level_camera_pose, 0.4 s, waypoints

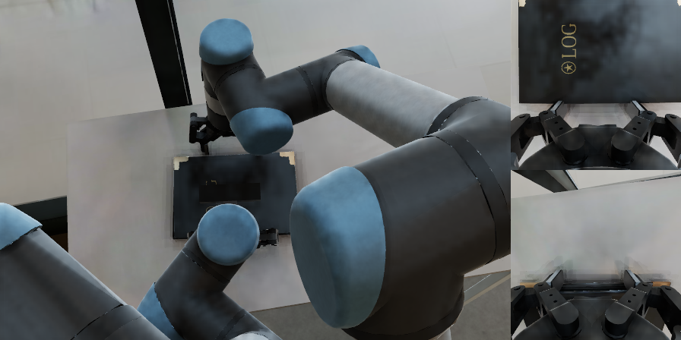R -41 1015 473, 0 99 -12, 100 0 4, 85. L -37 1015 300, -1 97 25, 100 0 4, 85. Camera 1029, 0 92 39, 100 0 0
R490754368500599488600500504085 L491754325499597525600500504085

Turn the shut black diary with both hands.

R481754366503599488596500528085 L493753325493597523596500528085
